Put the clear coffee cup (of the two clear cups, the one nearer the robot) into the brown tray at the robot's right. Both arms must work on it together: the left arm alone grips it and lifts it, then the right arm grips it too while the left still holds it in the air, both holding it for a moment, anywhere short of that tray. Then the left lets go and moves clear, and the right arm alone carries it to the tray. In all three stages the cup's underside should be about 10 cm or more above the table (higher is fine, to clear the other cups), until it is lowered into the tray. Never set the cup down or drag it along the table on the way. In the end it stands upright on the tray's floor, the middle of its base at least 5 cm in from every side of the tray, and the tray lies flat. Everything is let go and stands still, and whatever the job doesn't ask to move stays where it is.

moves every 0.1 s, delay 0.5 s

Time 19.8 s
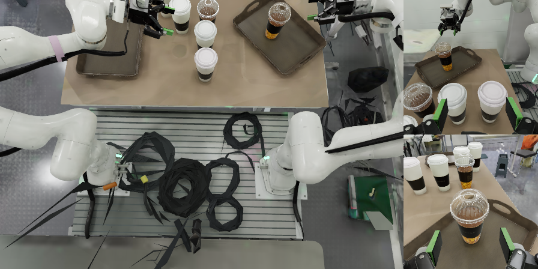C575 R607724449407534515516500599083e662683320 L477699411594534498498500400083e330672333

hold
hold
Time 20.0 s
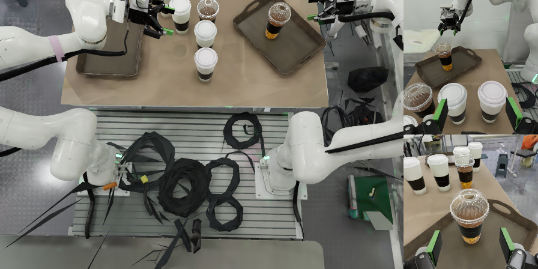C575 R607724449407534515516500599083e662683320 L477699411594534498498500400083e330672333

done
